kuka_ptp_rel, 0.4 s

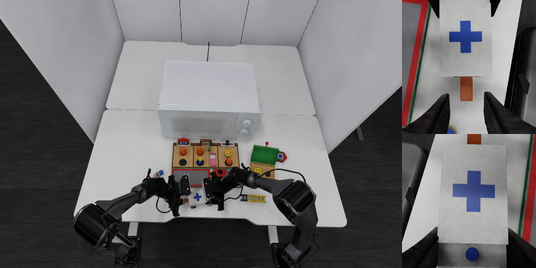R joints 39 108 -55 48 34 -102, 219 2 45, -10 50 -86, 98 21 0, 54. L joints -33 88 -35 -35 31 76, 196 111 77, 8 -38 -92, -98 -20 0, 31. Camera -93 47 1073, 52 -1 -85, 2 -100 2

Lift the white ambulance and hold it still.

R: PTP_REL {A1 0.05, A2 -0.24, A3 -0.18, A4 0.47, A5 0.45, A6 -0.20}
R: GRIP(42.0)
L: PTP_REL {A1 -0.74, A2 3.16, A3 0.44, A4 -2.58, A5 -2.92, A6 3.14}
L: GRIP(30.3)
